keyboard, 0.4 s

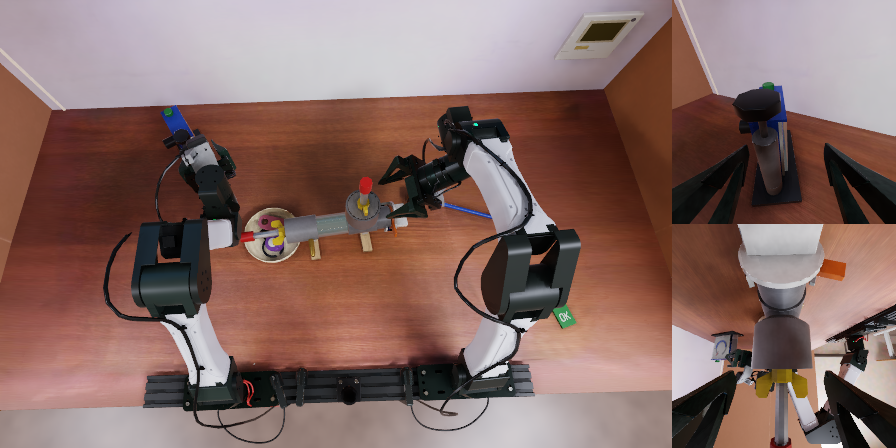R 99 722 328, -75 65 -12, 16 0 -99, 76. L -332 783 482, -46 15 87, 88 0 47, 70. Camera 903, -1 94 35, 100 1 0

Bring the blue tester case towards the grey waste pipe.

-
